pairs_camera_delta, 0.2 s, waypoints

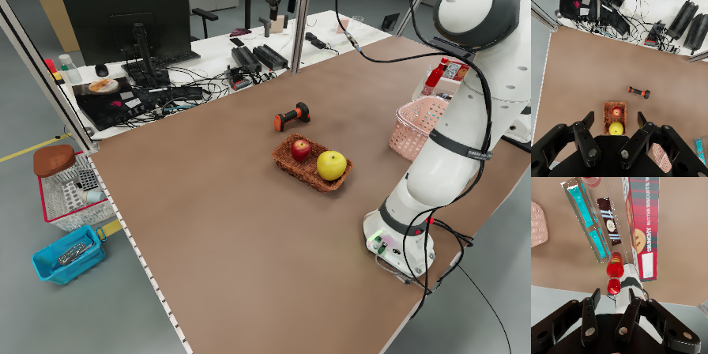R 1088 -481 1186, 23 80 55, 63 -56 55, 60. L 49 -487 788, -13 60 79, 61 -58 54, 88. Camera 768, 7 -65 -75

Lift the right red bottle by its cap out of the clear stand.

R: position x=-7 y=+6 z=+11 rotation rx=+0.2 ry=-0.8 rz=-0.2 grip=-1 | L: grip=+1
